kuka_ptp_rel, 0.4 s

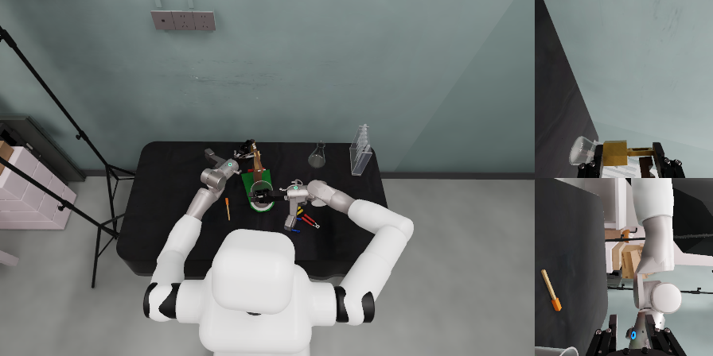R joints 76 39 -108 -79 -37 -41 -31, 425 35 190, -1 99 -17, 0 17 99, 33. L joints -36 15 30 -70 -128 8 22, 683 51 172, 82 -52 -22, 28 4 96, 56. Camera -128 -15 1243, 52 0 -85, 2 -100 2

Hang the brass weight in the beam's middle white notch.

R: GRIP(33.4)
L: PTP_REL {A1 0.62, A2 -0.21, A3 -1.49, A4 -1.19, A5 0.14, A6 0.97, A7 1.86}
L: GRIP(52.2)
